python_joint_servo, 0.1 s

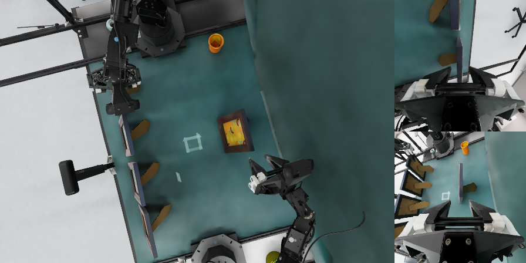R joints -49 -3 21 52 59 -64, 209 -103 214, -21 72 -67, 95 -2 -32, 52. L joints -27 -19 37 -21 63 -19, -184 249 169, -36 0 -93, -93 1 36, 51. Camera 36 2 940, 1 4 -100, 97 -26 0
right.servo_j([-0.851, -0.044, 0.375, 0.903, 1.022, -1.117])
right.gripper.move(0.052)
left.servo_j([-0.467, -0.336, 0.647, -0.358, 1.105, -0.327])
left.gripper.move(0.051)

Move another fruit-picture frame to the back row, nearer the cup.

right.servo_j([-0.851, -0.039, 0.371, 0.899, 1.025, -1.113])
left.servo_j([-0.467, -0.335, 0.648, -0.358, 1.105, -0.327])
left.gripper.move(0.048)
